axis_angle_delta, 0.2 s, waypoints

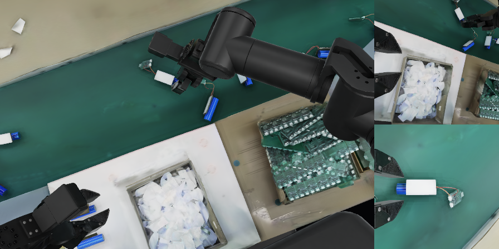R 556 -13 23, 20 23 -95, 75 -66 0, 39. L 271 253 262, 13 -49 -86, -96 -26 0, 33. Camera 192 94 1030, 22 -8 -97, -33 -94 0

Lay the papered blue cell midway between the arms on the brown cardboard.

right position: -0.1 0.3 -0.8; rotation: 0.02 0.78 0.63 0.3; gripper: 3.8
left rotation: 0.48 -0.38 0.79 0.1; gripper: 3.3
